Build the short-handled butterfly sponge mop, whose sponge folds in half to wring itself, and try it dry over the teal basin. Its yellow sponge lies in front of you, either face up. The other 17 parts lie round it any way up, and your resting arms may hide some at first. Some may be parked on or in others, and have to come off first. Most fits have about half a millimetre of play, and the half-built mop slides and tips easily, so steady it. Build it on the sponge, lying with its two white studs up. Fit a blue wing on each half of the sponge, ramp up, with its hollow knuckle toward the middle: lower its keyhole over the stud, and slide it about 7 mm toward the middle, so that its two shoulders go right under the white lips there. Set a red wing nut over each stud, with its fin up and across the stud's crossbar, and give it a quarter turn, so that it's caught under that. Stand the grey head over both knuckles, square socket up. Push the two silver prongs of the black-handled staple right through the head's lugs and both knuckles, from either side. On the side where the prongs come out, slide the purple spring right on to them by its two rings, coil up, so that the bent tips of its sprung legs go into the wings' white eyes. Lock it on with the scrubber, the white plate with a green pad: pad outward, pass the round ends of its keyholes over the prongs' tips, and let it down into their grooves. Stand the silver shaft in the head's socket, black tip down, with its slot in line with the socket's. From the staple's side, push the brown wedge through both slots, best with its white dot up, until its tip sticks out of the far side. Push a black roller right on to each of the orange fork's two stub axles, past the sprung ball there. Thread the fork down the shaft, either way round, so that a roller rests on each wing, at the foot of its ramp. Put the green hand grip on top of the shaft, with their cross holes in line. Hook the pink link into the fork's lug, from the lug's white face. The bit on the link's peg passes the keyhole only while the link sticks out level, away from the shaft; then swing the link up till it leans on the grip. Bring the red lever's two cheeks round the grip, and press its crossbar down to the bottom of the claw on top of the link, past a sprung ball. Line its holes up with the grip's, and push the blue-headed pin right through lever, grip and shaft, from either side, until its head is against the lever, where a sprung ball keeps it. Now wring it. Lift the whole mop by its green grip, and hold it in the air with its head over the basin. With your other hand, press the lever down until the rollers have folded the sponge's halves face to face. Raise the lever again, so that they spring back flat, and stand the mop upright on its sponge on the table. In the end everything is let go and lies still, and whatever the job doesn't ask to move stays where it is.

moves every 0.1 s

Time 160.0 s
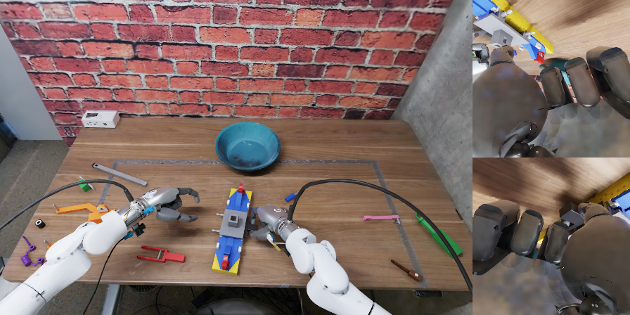C549 R513716366454588511481502402019e596663257 L464697371569572501499500600048e385643256

L431500488498488505500
L430501487497488505500
L430503484497488505500
L430505484497488505500
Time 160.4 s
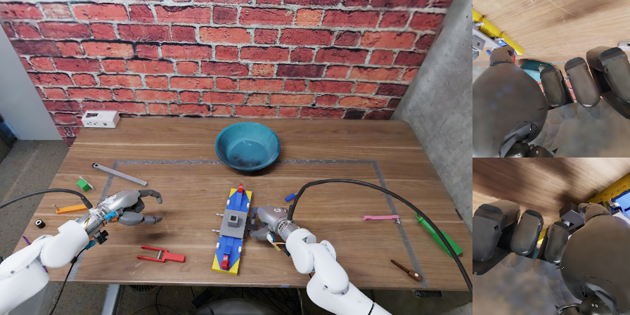C549 R513716366454588511481502402019e596663257 L440695369565575510484501599048e377632247

L430507482497488504500
L429506482497488504500
L429507481497487503500
L430507480497487503500e504500469
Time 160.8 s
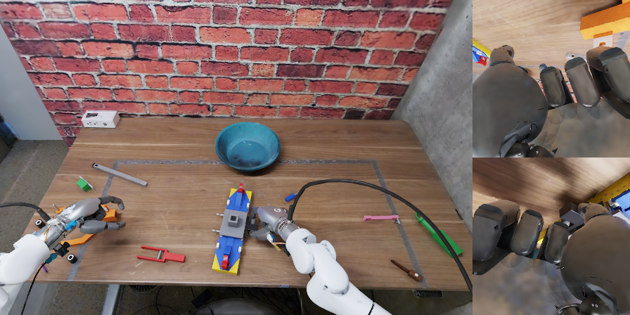C549 R513716366454588511481502402019e596663257 L409696364558579519466502594048e375626235

L430509479498487504500
L430508479498487503500
L431509478498487503500
L431510477498487503500
